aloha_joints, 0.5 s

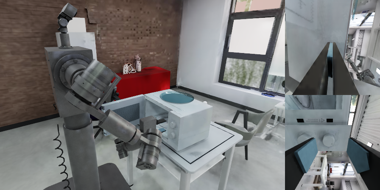R joints 137 -74 -40 88 -43 -106 -139, 446 -230 199, 100 -1 0, 0 0 100, 55. L joints -93 -38 154 -126 -25 8 -88, 353 189 236, 35 -87 -34, 11 -32 94, 0. Torso joints 87. Base. Camera -107 -892 705, 49 80 -34, 85 -53 0
[-1.623, -0.655, 2.690, -2.198, -0.435, 0.148, -1.534, 0.00, 2.384, -1.287, -0.698, 1.544, -0.746, -1.846, -2.426, 0.67, 0.087, 0.000, 0.000, 0.000]

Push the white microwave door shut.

[-1.555, -0.791, 2.668, -2.198, -0.139, 0.265, -1.736, 0.00, 2.376, -1.282, -0.705, 1.533, -0.753, -1.846, -2.411, 0.68, 0.087, 0.000, 0.000, 0.000]
